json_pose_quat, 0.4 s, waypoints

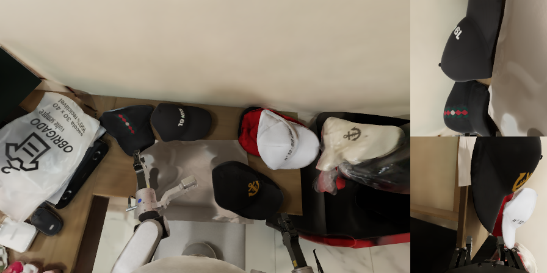R 182 -251 45, 91 24 -35, 34 8 94, 39. L 338 234 50, 84 37 -38, -35 -17 -92, 40. Camera 190 2 818, 30 2 -95, 9 -100 1
{"right": {"position": [0.182, -0.251, 0.045], "rotation": [0.346, 0.504, 0.650, 0.452], "gripper": 0.039}, "left": {"position": [0.338, 0.234, 0.050], "rotation": [0.463, -0.700, 0.450, -0.305], "gripper": 0.040}}

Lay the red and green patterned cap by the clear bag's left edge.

{"right": {"position": [0.181, -0.251, 0.045], "rotation": [0.345, 0.504, 0.651, 0.451], "gripper": 0.040}, "left": {"position": [0.343, 0.231, 0.049], "rotation": [0.468, -0.701, 0.446, -0.300]}}
